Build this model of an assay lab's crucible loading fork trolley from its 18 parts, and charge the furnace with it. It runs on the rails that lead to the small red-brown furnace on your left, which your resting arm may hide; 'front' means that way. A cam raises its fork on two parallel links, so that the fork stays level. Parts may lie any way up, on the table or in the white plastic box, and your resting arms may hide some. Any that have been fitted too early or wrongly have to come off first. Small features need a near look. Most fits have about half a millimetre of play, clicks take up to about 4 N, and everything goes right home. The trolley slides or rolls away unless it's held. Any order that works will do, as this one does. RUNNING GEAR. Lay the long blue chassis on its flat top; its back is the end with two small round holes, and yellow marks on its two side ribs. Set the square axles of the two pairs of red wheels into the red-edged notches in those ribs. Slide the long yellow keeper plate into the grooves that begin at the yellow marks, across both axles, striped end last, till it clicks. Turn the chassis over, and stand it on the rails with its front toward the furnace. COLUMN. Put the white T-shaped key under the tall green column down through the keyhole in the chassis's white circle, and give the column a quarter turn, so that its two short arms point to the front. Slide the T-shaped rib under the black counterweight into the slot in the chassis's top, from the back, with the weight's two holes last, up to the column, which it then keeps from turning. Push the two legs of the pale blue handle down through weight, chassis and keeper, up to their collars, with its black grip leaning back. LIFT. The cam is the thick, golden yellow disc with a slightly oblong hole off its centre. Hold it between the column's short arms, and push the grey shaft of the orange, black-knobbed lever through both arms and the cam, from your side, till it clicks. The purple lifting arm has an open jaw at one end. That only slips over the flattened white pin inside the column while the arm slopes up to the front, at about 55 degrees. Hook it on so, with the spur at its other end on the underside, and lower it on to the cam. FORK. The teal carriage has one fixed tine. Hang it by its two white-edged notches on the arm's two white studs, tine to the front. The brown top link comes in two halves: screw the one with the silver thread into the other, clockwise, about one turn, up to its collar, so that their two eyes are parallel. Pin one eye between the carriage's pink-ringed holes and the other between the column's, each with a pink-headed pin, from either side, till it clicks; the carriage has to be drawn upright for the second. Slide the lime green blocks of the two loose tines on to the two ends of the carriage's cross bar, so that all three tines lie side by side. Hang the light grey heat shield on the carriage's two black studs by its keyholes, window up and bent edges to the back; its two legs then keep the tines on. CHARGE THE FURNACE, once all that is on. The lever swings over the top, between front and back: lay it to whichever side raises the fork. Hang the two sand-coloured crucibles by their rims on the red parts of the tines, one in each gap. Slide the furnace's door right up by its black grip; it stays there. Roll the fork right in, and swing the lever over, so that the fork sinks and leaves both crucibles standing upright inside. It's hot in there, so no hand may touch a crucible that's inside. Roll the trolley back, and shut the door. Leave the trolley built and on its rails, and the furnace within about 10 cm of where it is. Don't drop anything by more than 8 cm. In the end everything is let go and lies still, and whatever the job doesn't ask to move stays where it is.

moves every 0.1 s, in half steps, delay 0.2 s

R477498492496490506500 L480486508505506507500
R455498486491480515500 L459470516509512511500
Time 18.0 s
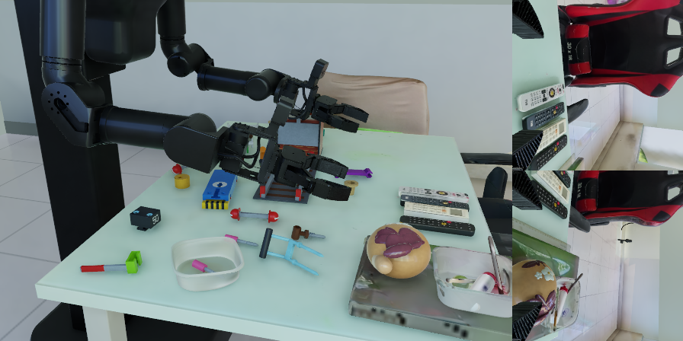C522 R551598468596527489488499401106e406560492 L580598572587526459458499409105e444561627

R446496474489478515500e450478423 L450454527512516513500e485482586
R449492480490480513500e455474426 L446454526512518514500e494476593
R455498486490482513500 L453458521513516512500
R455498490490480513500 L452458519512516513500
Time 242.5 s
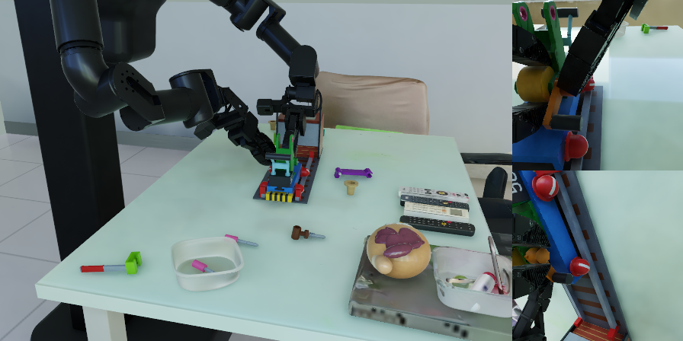C522 R512622567560575529521451584020e426554480 L521621562479559422513581558044e493527648

R511496491 L484504498501502504490
R508500493499500498490 L491504499501502502490
R504500494 L496504500502500499490
R506500493 L494504500
R506500493 L494504500
R506500493 L494504500
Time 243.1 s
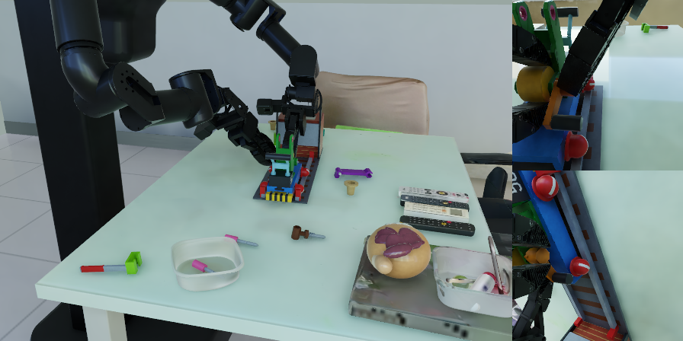C522 R512622567560574529520450584020e426554480 L521621562479560423513580558044e493527648

R506500493 L494504500
R506500493 L494504500
R506500493 L494504500
R506500493 L494504500
R506500493 L494504500
R506500493500500500514 L494504500501502502514
R506500493500500500512 L494504500501502502506
R506500493498502501510 L494504500
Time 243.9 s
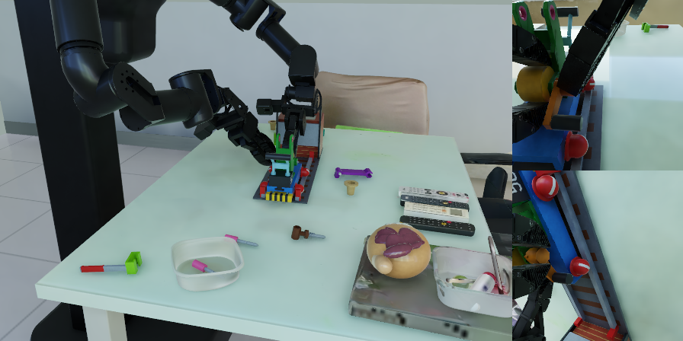C522 R513622567560574529520450584020e426554479 L521622562479560423514580558044e493527648

R499504496
hold
hold
hold
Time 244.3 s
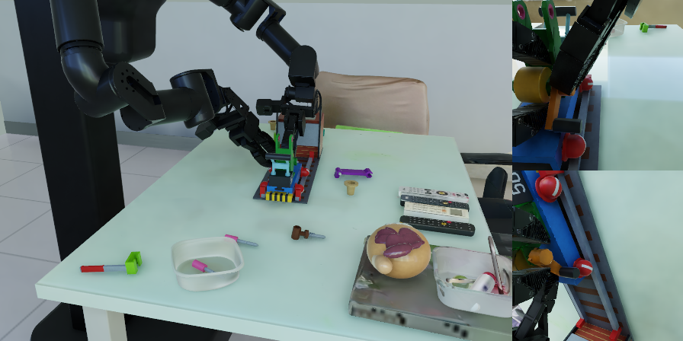C522 R513621566560574528521451585030e426554479 L520622562478560423514580558050e493527648

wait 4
R483480494 L506482521
R466460486 L513466542
R458458482500496500500 L531470550507492491500
R458464480 L544480538516486481500
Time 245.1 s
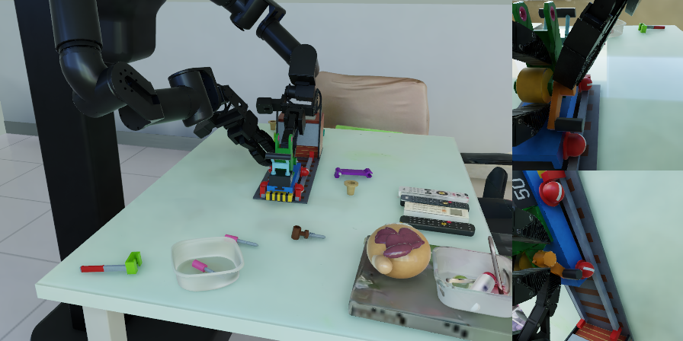C522 R510618564560575528522452585030e425553477 L520619567477560423513580559049e492525651

R461484479498494501500 L544490523520484479500
R467498481498490501500 L543498511520484479500
R480502489498494501500 L542504507521484477500
R492500497 L540506508521482477500
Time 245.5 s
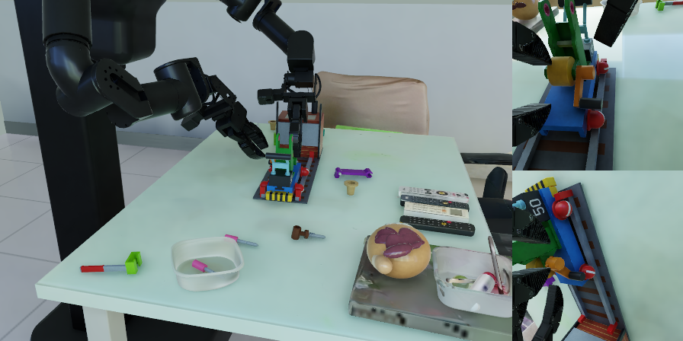C522 R503614560559575529518452586030e421551470 L529619573494573432517568572049e489521660

R495498504 L539506506521482477500
R497500503 L539506506521484477500
R497500503 L539504506521484477500
R497500503 L540506508521484478500
